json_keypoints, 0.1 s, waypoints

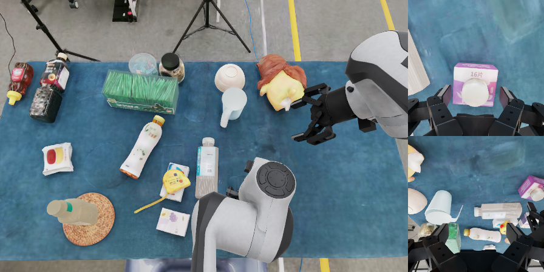R 527 -256 232, 1 57 -82, -100 1 0, 85. L 330 -159 67, 0 0 -100, -28 -96 0, 70. Camera 223 -39 846, 37 2 -93, 8 -100 1
{"right": {"points": [525.9, -325.0, 330.9, 579.2, -257.2, 232.3, 474.2, -255.7, 232.5]}, "left": {"points": [330.0, -159.5, 186.6, 316.9, -202.4, 66.5, 342.2, -115.8, 66.8]}}

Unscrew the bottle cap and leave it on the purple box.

{"right": {"points": [526.4, -325.7, 330.8, 579.2, -257.0, 232.6, 474.2, -256.3, 232.8]}, "left": {"points": [330.3, -157.6, 192.6, 317.1, -200.5, 72.5, 341.6, -113.6, 72.8]}}
